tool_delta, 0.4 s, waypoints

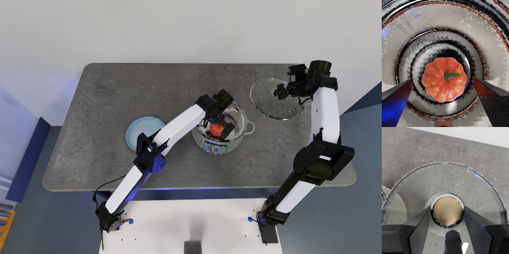R 393 643 559, -17 78 60, 96 1 26, 46. L 136 761 468, 29 92 28, 68 1 -73, 88. Camera 876, 2 86 51, 100 -2 0

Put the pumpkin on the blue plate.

R500500500500500500454 L492500526500498500500
